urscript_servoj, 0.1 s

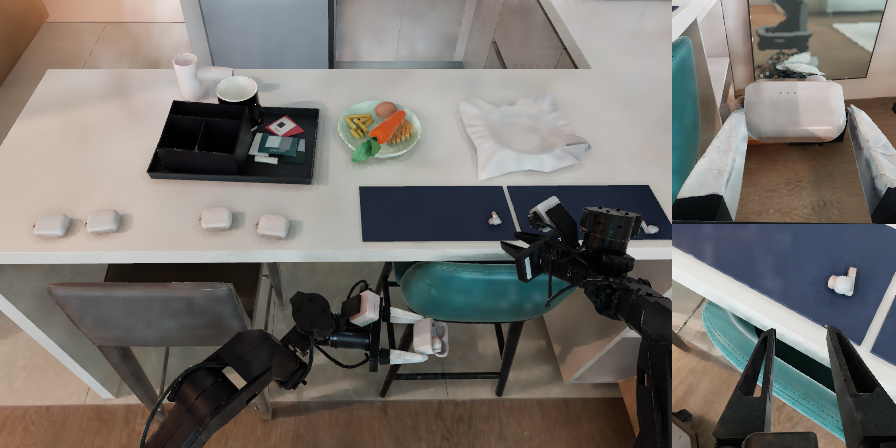R joints -7 123 -81 -2 33 -27, 516 -306 63, 72 47 -51, 56 -82 5, 33. L joints -40 152 -77 -82 -53 -11, 339 -131 31, -7 -100 6, -100 7 1, 59. Camera 1 2 749, 62 1 -79, 4 -100 1
servoj([-0.1258, 2.1416, -1.4171, -0.0281, 0.5840, -0.4636]) # right
rq_move(171) # right
servoj([-0.6895, 2.6474, -1.3393, -1.4331, -0.9260, -0.1882]) # left
rq_move(105) # left

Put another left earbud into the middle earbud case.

servoj([-0.1207, 2.1951, -1.4248, -0.1525, 0.5160, -0.3533]) # right
rq_move(168) # right
rq_move(207) # left
